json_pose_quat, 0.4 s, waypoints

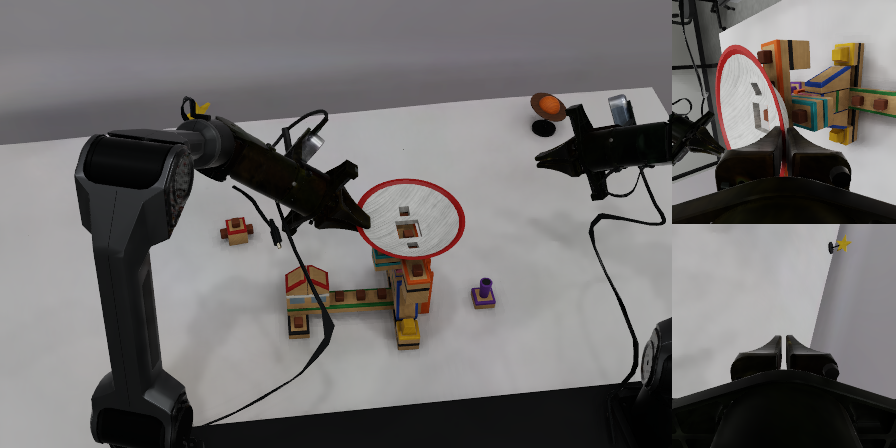R 418 -271 168, 51 64 -58, 53 29 80, 4. L 295 33 200, -7 -78 -62, 6 61 -79, 3. Camera -489 151 1047, 68 -7 -73, -11 -99 0
{"right": {"position": [0.418, -0.271, 0.168], "rotation": [0.101, 0.390, 0.797, 0.449], "gripper": 0.004}, "left": {"position": [0.295, 0.033, 0.200], "rotation": [0.018, -0.044, -0.898, 0.437], "gripper": 0.003}}

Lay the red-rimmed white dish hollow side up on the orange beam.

{"right": {"position": [0.419, -0.270, 0.168], "rotation": [0.101, 0.392, 0.797, 0.448], "gripper": 0.003}, "left": {"position": [0.294, 0.034, 0.196], "rotation": [0.019, -0.044, -0.899, 0.436], "gripper": 0.000}}
